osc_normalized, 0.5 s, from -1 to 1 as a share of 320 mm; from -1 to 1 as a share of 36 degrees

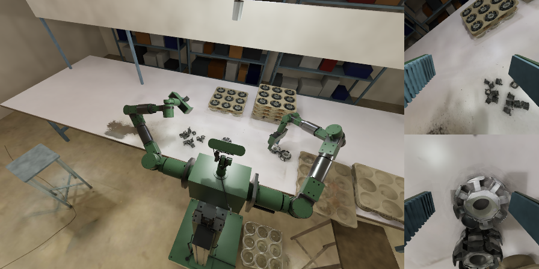R 562 -309 53, 1 -3 -100, 83 -56 2, 86. L 458 361 359, 78 -3 -63, -35 -85 -40, 86. Camera -407 -39 1101, 63 21 -75, 33 -95 1

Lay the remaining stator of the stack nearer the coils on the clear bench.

[-0.033, -0.120, -0.013, 0.022, 0.006, -0.003, -1.00, 0.000, 0.000, 0.000, 0.000, 0.000, 0.000, -1.00]
